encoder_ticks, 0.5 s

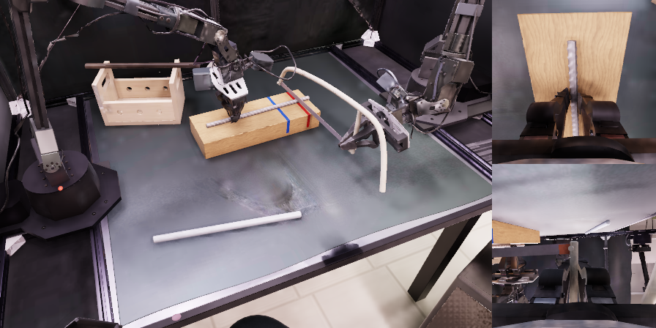R joints 44 10 62 54 -62 -12, -127 -111 87, 7 96 -27, -100 8 5, 1. L joints 13 13 18 -1 51 10, 92 67 63, 0 -13 -99, 100 2 0, 9. Camera -619 305 596, 68 -26 -68, -36 -93 -1
2552,2167,2749,2663,1338,1916,1,2200,2191,2251,2037,2623,2162,9

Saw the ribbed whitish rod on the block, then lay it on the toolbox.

2062,2105,2846,2120,1368,2091,0,2202,2197,2250,2037,2613,2162,0
